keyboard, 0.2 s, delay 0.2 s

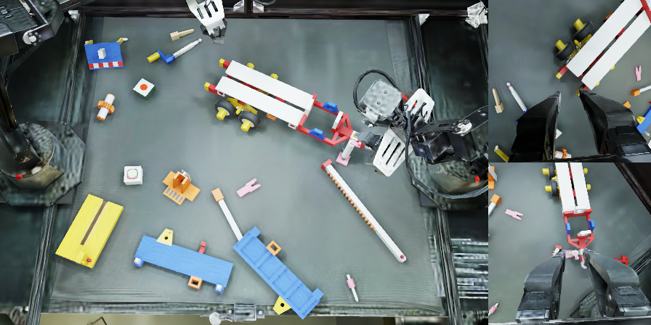R 221 760 355, -44 77 46, 56 -17 81, 22. L -57 832 608, 30 95 -13, 33 -23 -92, 24. Camera 993, 0 93 35, 100 0 0

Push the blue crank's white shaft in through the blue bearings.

R> d2 r6 w1 k2 q5 L> a19 f12 w13 k1 q4 j4 x1
